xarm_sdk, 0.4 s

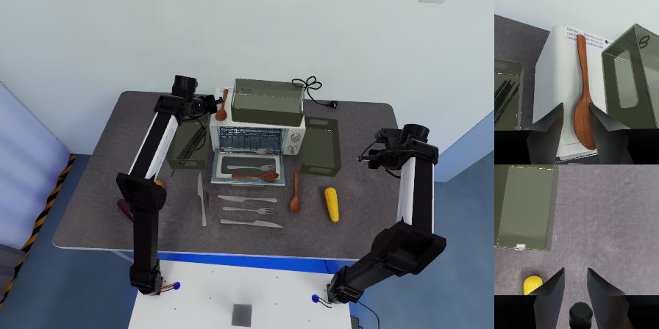R 390 -421 208, 49 0 -87, -2 -100 0, 24. L 566 146 244, 64 -37 -67, -4 -89 46, 28. Camera -90 8 939, 52 0 -85, 4 -100 2
right.set_servo_cartesian([390.1, -420.9, 207.9, -179.8, -29.0, -1.0])
right.set_gripper_position(232)
left.set_servo_cartesian([566.1, 146.4, 243.9, 145.9, -35.6, 18.9])
left.set_gripper_position(273)

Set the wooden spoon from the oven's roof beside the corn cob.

right.set_servo_cartesian([389.9, -420.8, 207.9, -179.7, -29.0, -1.1])
right.set_gripper_position(234)
left.set_servo_cartesian([573.6, 135.7, 250.9, 143.1, -37.3, 23.3])
left.set_gripper_position(276)
